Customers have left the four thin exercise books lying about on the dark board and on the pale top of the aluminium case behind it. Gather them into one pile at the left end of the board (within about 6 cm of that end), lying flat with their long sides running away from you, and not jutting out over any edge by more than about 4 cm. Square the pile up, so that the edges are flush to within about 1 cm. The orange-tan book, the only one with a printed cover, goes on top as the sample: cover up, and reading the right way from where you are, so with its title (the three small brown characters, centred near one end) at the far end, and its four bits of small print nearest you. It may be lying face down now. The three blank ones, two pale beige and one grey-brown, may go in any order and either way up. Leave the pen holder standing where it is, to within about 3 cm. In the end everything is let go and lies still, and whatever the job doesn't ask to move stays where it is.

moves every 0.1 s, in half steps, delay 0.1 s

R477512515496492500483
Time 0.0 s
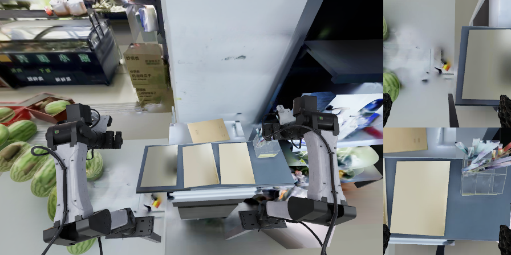C552 R589647356495588547600502506094 L415646344497588548600501504094

R454522531492482498483
R434532544488476499490
R450524537492482498500
R452518537494484498481
R448514535496486496481
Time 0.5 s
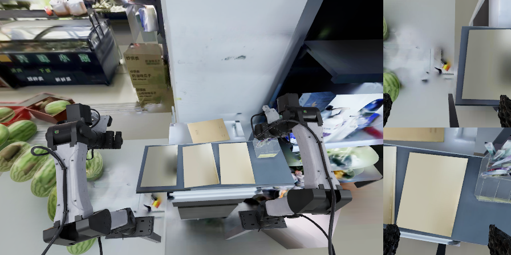C552 R580654360489592538598504518073 L415646344497588548600501504094

R432520540492480496490
R448514535496486496500
R454518535494490496480
R452522533492490496480
R438532537490486495489
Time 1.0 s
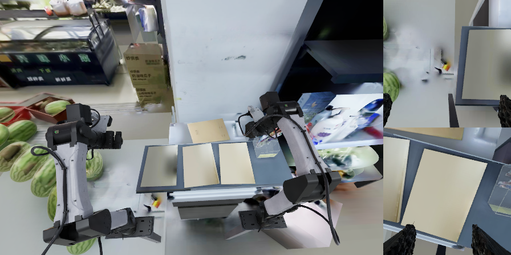C552 R569660366486594530595505530045 L415646344497588548600501504094

R453526529490490497500
R461532528490492495479
R464536534492492494479
R456548538488490493489
R462540532490490495500
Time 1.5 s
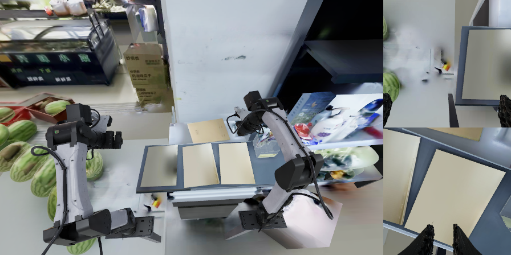C552 R560667371486597520593506538019 L415646344497588548600501504094

R472544536492492494487
R480546539494494494487
R478556547492492494494
R482546539494492494500
R488552539496490496496
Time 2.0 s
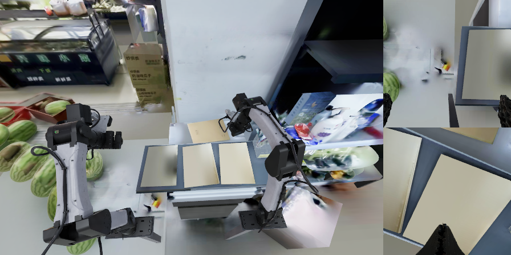C552 R554679377488599511591507541002 L415646344497588548600501504094

R494552538496488496500
R494564546496488496500
R496554538496490496500
R502556538496490498500
R510554542498490498500
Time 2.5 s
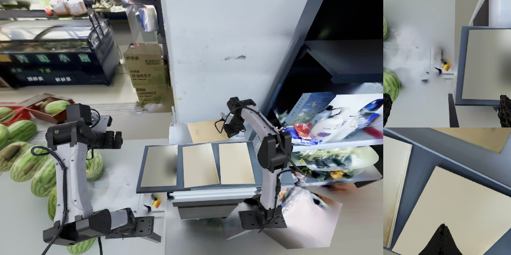C552 R552692384489599504589508544000 L415646344497588548600501504094

R515566549498492500500
R514554539498492498500
R516556533498492500500
R514550533502492500500
R516550533502492500500
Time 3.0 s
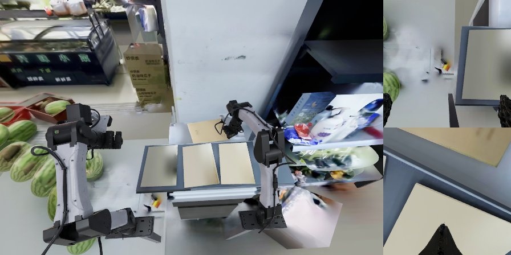C552 R554704390490600501588508547000 L415646344497588548600501504094

R516554529498494500500
R511542517496494500500
R507536510498494500500
R502526508
R502528504
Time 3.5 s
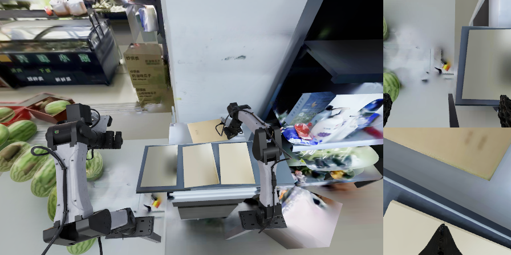C552 R557712395490599502587508548000 L415646344497588548600501504094

R504534496
R506536492492496500500
R505534490492496500500
R503536490492498500500
R503538488492498500500
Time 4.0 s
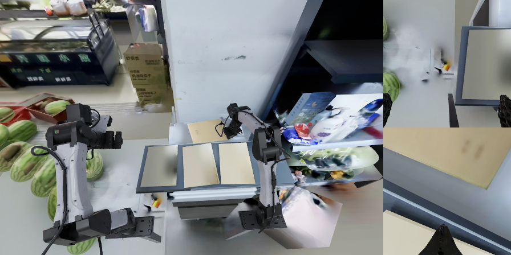C552 R557714396490599505587507549000 L415646344497588548600501504094

R503536486492498498500
R503530486490498501500
R503526486490498501500
R503524486490498501500
R503520488492498500500
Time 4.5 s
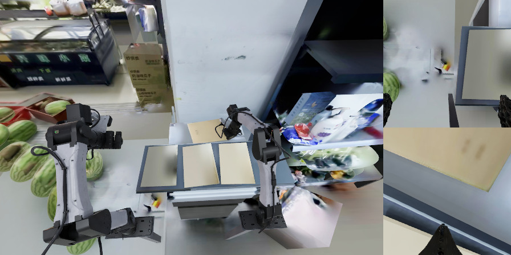C552 R557717396490599505587507549000 L415646344497588548600501504094

R503520488492498500500
R503520488492498500500
R503520486490498501500
R503520486490498499500
R503518486492498500500
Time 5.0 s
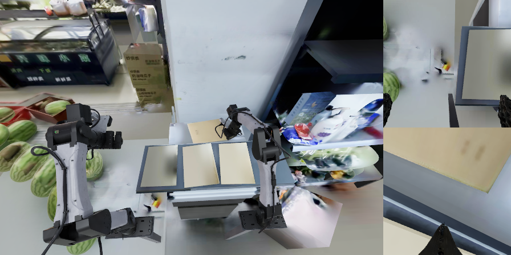C552 R557717397490599505587507549000 L415646344497588548600501504094

R501514490494498500500
R501510490494498500500
R501510490494498500500
R501510490494498500500
R501510490494498500500
R501510490494498500500
R501510490494498500500
R501510490
R501510490
R502510492
R501510490
R501510490
R502508492
R502508492
R501508490
R502508492
R501510486
R501510480
R503512478
R501506480
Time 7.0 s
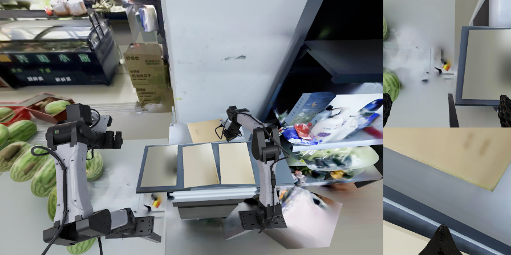C552 R557720395490600502587507549000 L415646344497588548600501504094

R499500490
R498498494
R500500500500500500500
hold
R500498500
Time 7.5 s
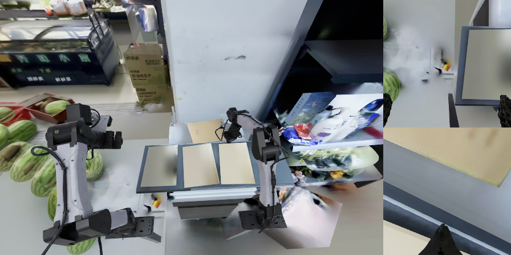C552 R558721394491600501587508549000 L415646344497588548600501504094

R500496500
R500494498
R500492500
R500492500
R501494488
R505496476502498502500
R506498462
R505498450
R503498444496496500500
R501502440496494500500
R499504436494492500500
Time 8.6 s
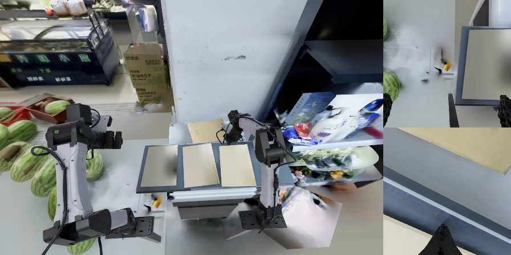C552 R558722389490599505587506549000 L415646344497588548600501504094

R498502432494490498500
R496504430492490498500
R494504428492488498500
R494506428492488498500
R494510426492488498500
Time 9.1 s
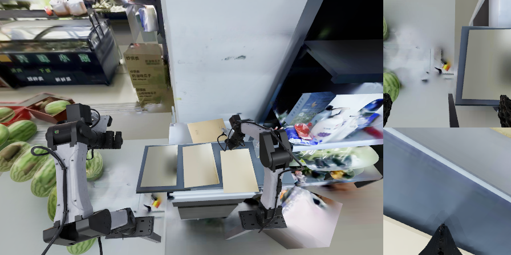C552 R559722381490599506585506552000 L415646344497588548600501504094

R495508440490490499500
R495506440490490499500
R495504442488490497500
R497506436488490497500
R497504442486492497500
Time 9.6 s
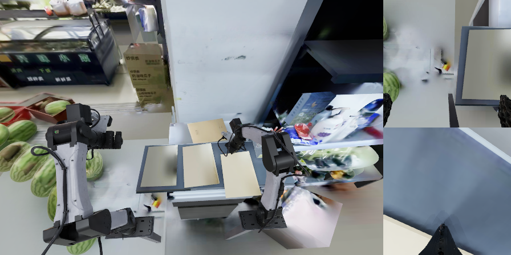C552 R559722376489599508583505555000 L415646344497588548600501504094

R497506444488492497500
R497506446488492497500
R499504440488492497500
R499504440486492497500
R499508442486492497500
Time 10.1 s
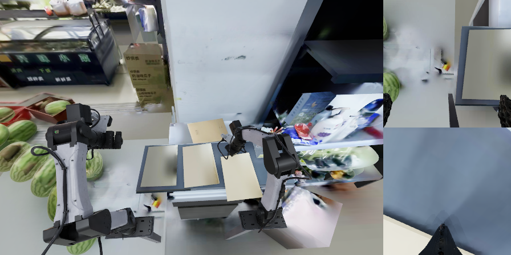C552 R558723373489599508582504557000 L415646344497588548600501504094

R499506450488492497500
R499506452488494497500
R500510454486494497500
R500510456486494497500
R500500500500500500500
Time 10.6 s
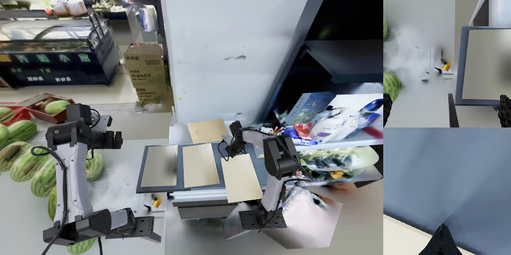C552 R558723371489599508581504558000 L415646344497588548600501504094

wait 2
R498500496
R498500496
R498500496
R500500496
R500500496
R500500496
R500500496
R500500496
hold
R498482502 L526514501500502494500
R496466506 L554530501499502486500
R497448512 L576538502501502482500
R497446512 L562518503509500483500
R498434498500502498500 L562508505515496481491
R497426482500504498500 L567510508515496479491
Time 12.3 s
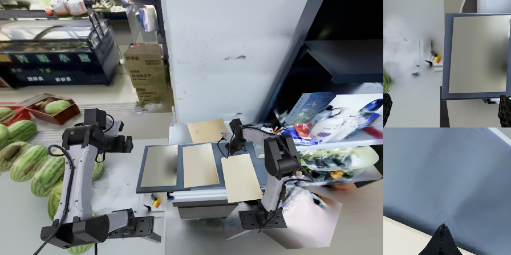C552 R558719373489599509581504559000 L424655344504591541600495500094

R499408474502508496500 L583522508513498475495
R495408482506508498500 L569514510511498477500
R501400478512512497500 L567512510513496475495
R510404467512518497500 L573512512515496475495
R518400457514522495500 L587520507512500471500
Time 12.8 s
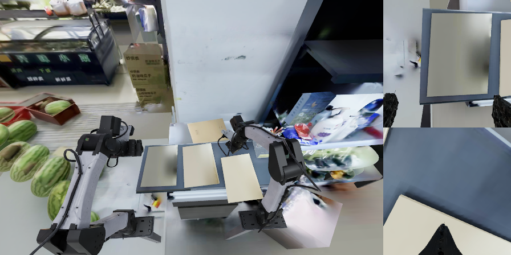C552 R557708370489599510582503557000 L437662343513589543599485500082

R518418459510520495500 L571510508513498475500
R526428453506522496500 L569508512513496473495
R533436448504524498500 L575508512515496473495
R541428444506526500500 L587516507512498469500
R538434454508524500500 L571506510513498473500
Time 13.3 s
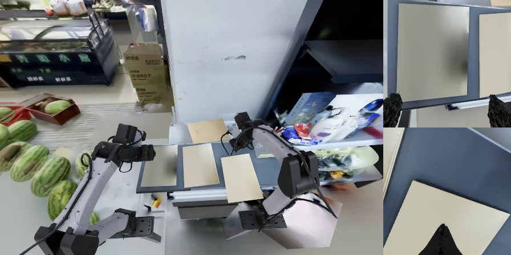C552 R559694365490598519587500549000 L450671342524587543597475498076

R544434456510526499500 L573502512512496471494
R550438455508526500500 L579502512514498469494
R555432451508528502500 L590510505512500467500
R546440457508524502500 L572500506512498471500
R544440456510524503500 L577494508512498469495
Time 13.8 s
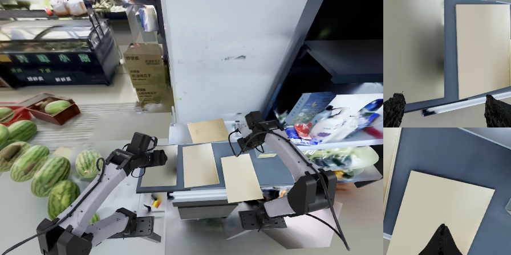C552 R565682360490596528593499537000 L464679341534584543593464497071

R544436456512524503500 L583494508512498467495
R552428453514526505500 L592502503512500465500
R542438458512522503500 L574496506510498469500
R538434458514520505500 L576492506510496469494
R534428458516520505500 L584492505510496467494
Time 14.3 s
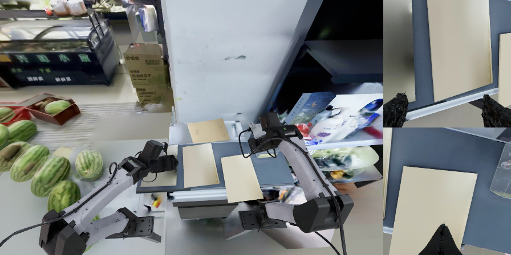C552 R573673353492593535597499525000 L477684338545578543588452495065

R540414458520524507500 L594504499508500466500
R530420464520520507500 L574502504506498472500
R517442473514512505500 L574500504506496472495
R503468482508506506500 L582496502506496468495
R499478488504504504500 L594502493506498466500
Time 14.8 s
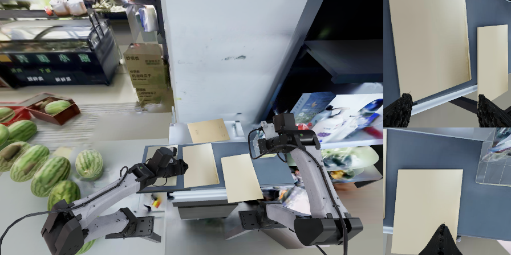C552 R580663348495590543599498516000 L490688335556572542581442493059

R500476492506504504500 L574500500504496472500
R500476492506504504500 L574494500504494470494
R498476494506504506500 L580490498506494468494
R498476494508504506500 L589498485504496466500
R498474494508504506500 L572496490504496472500
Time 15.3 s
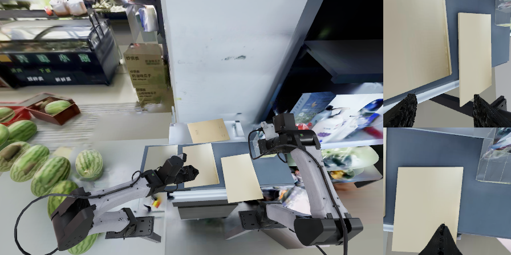C552 R580664347495591542599499516000 L505694329566564539572431492051

R498474494508504504500 L572492492504494470500
R498474494508504504500 L576492490504494468500
R498474494508504504500 L585502479502496466500
R498476494508504504500 L567498486502496470500
R500474494508504504500 L565494486502494468500
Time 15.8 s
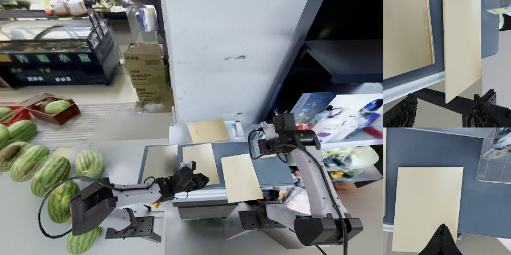C552 R580664347495591542599499515000 L518700322573558535564424492051

R500476496508502504500 L569494484502494466500
R498478496506502504500 L579506472500496468500
R498478496506502504500 L563502479501496472500
R498478496506502504500 L557502483501494472500
R498480496506502504500 L557504483502492470500
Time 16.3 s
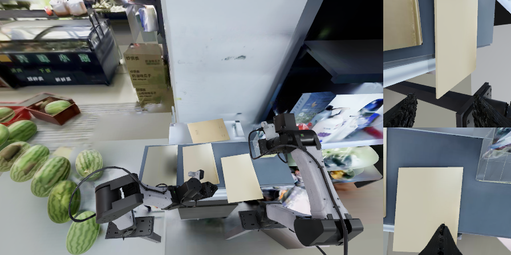C552 R580663347495591542599499515000 L528707316579553532557418494051

R498480496506502504500 L563522473500494470500
R498480496506502504500 L551512477501494474500
R498480496506502504500 L546508492501492474500
R498480496506502504500 L542500506503492474500
R498480496506502504500 L538504508503492476500
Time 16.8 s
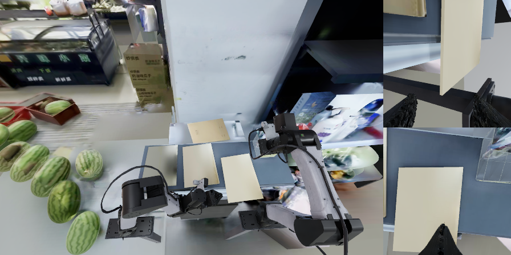C552 R580663347495591542599499515000 L535718309582548532551414496051

R498482498506502504500 L538504508505494480500
R500488498 L539492512505496478500
R500496498 L539486512505496480500
L537484514505496482500
L537482514505496484500
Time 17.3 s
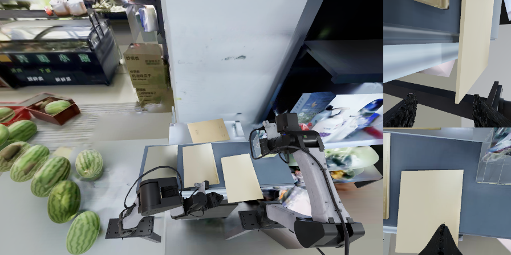C552 R579661347494589544599500514000 L538725309583545533549413497051

L533480512503496486500
L531482512503496488500
L531486512503496488500
L533490514503496490500
L531494514503498490500
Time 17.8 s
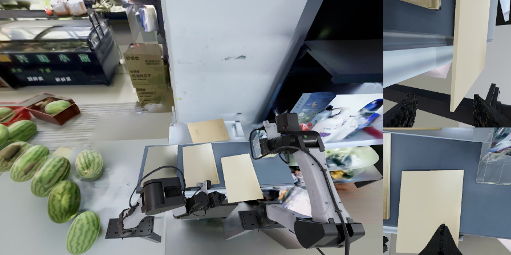C552 R579661347493589545599500514000 L541725310584543533547412497051

L527488513503498490500
L521488511503498490500
L518484507503498490500
L518484507503498490500
L518484507504498492500
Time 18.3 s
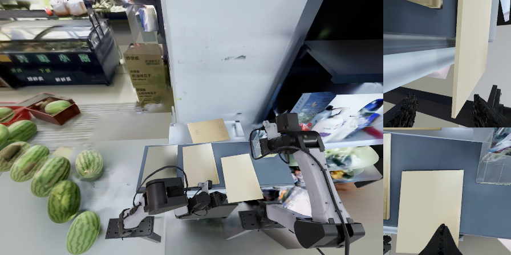C552 R579661347493589545599500514000 L543726311584543533546411497051

L519484509504498492500
L519484509504498492500
L517484509504498492500
L516484507504498492500
L516484507502498492500
L517486509502498492500
L517484509502498492500
L516484507504498492500
L516484505504498492500
L516484507504498492500
L517484509502498492500
L517484509502498492500
L516486507502498492500
L516484507504498492500
L516486507504498492500
L516484507502498492500
L516484507502498492500
L516484507504498492500
L516484507504498492500
L517486509504498492500
L517486509502498492500
L523480511504498492500
L529474510504498492500
L537476514504498492500
L541484516502498494500
L541494518
L539504516
L527514511
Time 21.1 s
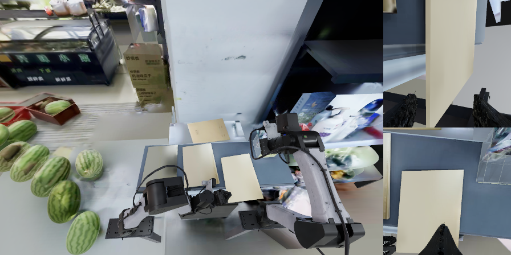C552 R579661347493589545599500514000 L549722313586538534542409495051

L523516509
L523514511
L525510513
L521508511
L521508511
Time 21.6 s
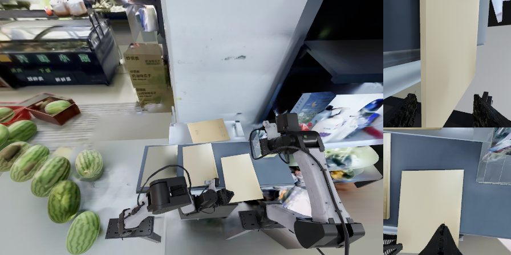C552 R579661347493589545599500514000 L552723313586539534543410496051

L521510511
L525510513
L519508511
L515508509
L508506508
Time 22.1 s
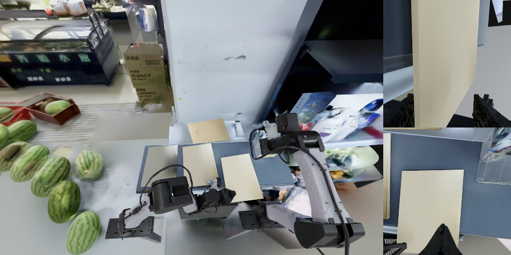C552 R579661347493589545599500514000 L554724314586539534543410496051

L508506508
L510504507
L510504507
L511504509
L510504507
L510504507
L509504510
L509504510
L508504508
L508504508
L508504508
L508504508
L508504508
L508504508
L506502508
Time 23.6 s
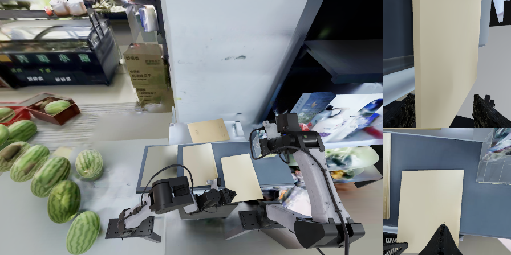C552 R579661347493589545599500514000 L555725314586539534543410496051

L502500506
L500500504
L500500504
L500500504
L500500504
L500500504
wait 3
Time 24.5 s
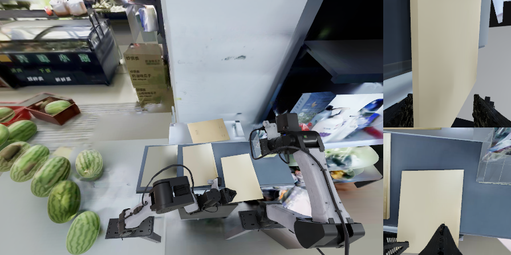C552 R579661347493589545599500514000 L556725315586539534543410496051

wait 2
L498504500500500500495
L496506500500500500495
L496502500500500498490
L498496500502500496490
L498478498502500492490
L500464496501502486490
